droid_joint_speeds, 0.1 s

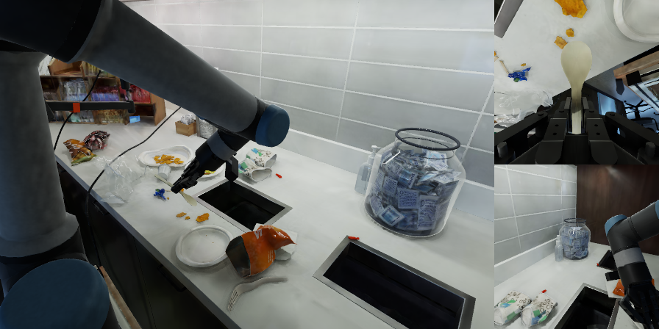R joints -181 -83 116 -85 -61 32, 328 249 123, -54 48 -69, -67 -74 1, 11. Camera 18 -344 527, 61 64 -47, 72 -69 0

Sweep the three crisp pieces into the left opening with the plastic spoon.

[0.10, 0.33, -0.11, 0.07, -0.11, -0.31, 1.00]
